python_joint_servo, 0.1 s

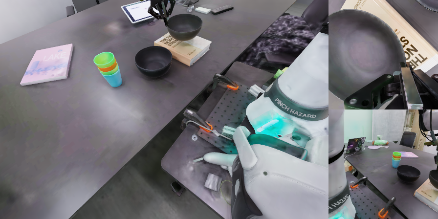R joints -8 27 -5 -109 -12 127 46, 559 -171 139, -20 -18 -96, 75 60 -27, 4. Camera 107 370 472, 38 -39 -84, -77 -63 -5
arm.servo_j([-0.138, 0.475, -0.093, -1.907, -0.217, 2.210, 0.807])
arm.gripper.move(0.004)

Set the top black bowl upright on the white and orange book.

arm.servo_j([-0.132, 0.509, -0.101, -1.936, -0.232, 2.308, 0.835])
arm.gripper.move(0.000)
